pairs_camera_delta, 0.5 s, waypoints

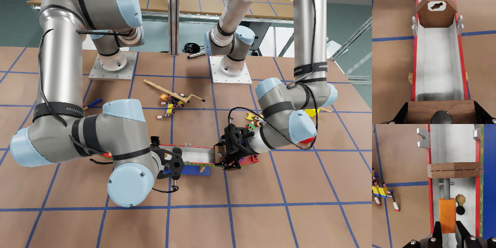R -109 105 591, -3 -1 100, -7 100 1, 20. L 121 127 621, -56 40 73, 4 -86 50, 71. Camera 706, 6 -50 -86

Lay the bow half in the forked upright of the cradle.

R: position x=+8 y=+0 z=+0 rotation rx=-0.5 ry=+0.4 rz=-0.2 grip=-20 | L: position x=+0 y=+0 z=+0 rotation rx=-0.1 ry=+0.0 rz=+0.1 grip=-40
